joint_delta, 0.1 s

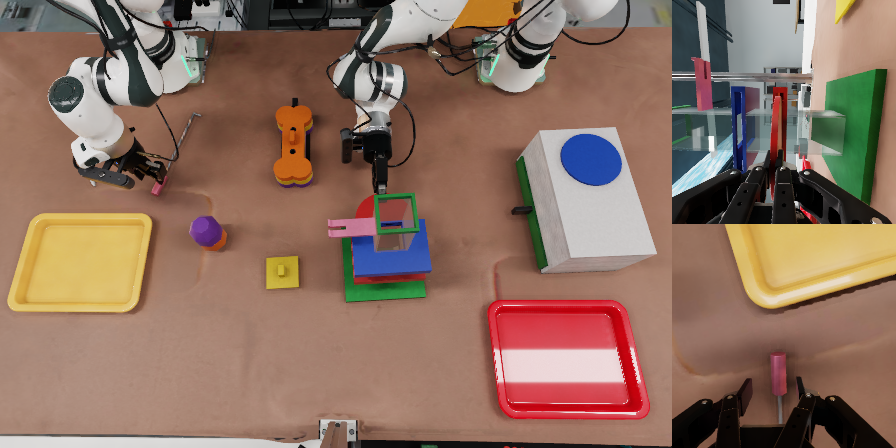R joints -25 -3 29 -160 7 158 13, 377 -500 66, 0 0 -100, -24 -97 0, 54. L joints -55 39 -11 -125 114 88 -74, 461 110 123, 100 6 1, 1 -2 -100, 8. Camera 874 25 1039, -35 -3 -93, -1 100 -2

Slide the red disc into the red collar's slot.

R500500500500500500500501 L505512507523508510513492
